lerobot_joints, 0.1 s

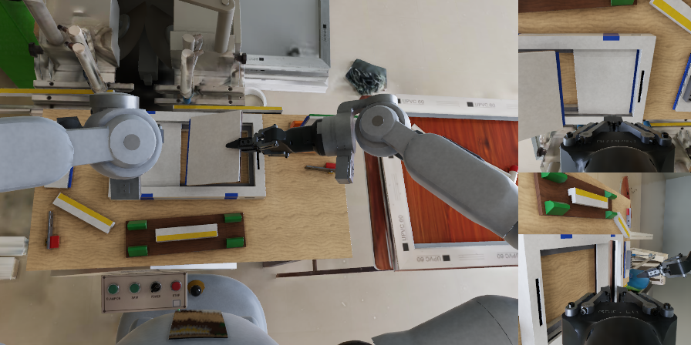R joints 56 33 -110 108 -17 42 7, 408 -56 318, 2 87 -49, 0 49 87, 10. L joints -68 -52 97 -124 -1 -6 65, 425 119 311, 37 2 -93, -5 100 0, 0. Camera 142 9 1068, 27 -15 -95, 0 -99 16
{"right_j1.pos": 55.9, "right_j2.pos": 33.0, "right_j3.pos": -109.7, "right_j4.pos": 108.3, "right_j5.pos": -17.1, "right_j6.pos": 42.5, "right_j7.pos": 7.2, "right_grip.pos": 10, "left_j1.pos": -68.0, "left_j2.pos": -52.0, "left_j3.pos": 97.0, "left_j4.pos": -123.6, "left_j5.pos": -1.1, "left_j6.pos": -5.9, "left_j7.pos": 65.2, "left_grip.pos": 0}

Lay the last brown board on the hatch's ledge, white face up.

{"right_j1.pos": 57.2, "right_j2.pos": 36.4, "right_j3.pos": -110.7, "right_j4.pos": 106.9, "right_j5.pos": -16.1, "right_j6.pos": 42.5, "right_j7.pos": 7.2, "right_grip.pos": 0, "left_j1.pos": -68.0, "left_j2.pos": -52.0, "left_j3.pos": 97.0, "left_j4.pos": -123.6, "left_j5.pos": -1.1, "left_j6.pos": -5.9, "left_j7.pos": 65.2, "left_grip.pos": 0}
